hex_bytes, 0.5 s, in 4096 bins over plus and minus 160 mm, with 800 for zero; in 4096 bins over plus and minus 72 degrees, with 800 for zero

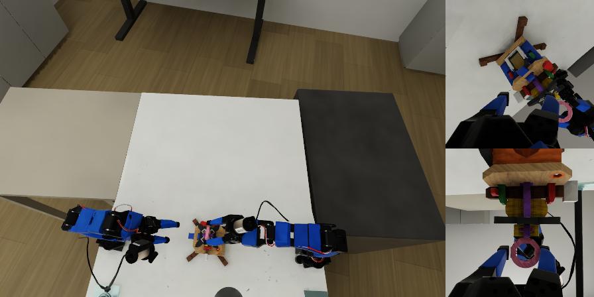R -18 655 102, -94 32 13, -14 -1 -99, 40. L -134 680 95, 72 68 -10, 56 -49 66, 45. Camera 824, 2 88 47, 100 -2 0

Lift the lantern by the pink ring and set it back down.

7E982D8017F07F97FAFFF800800800800800800989
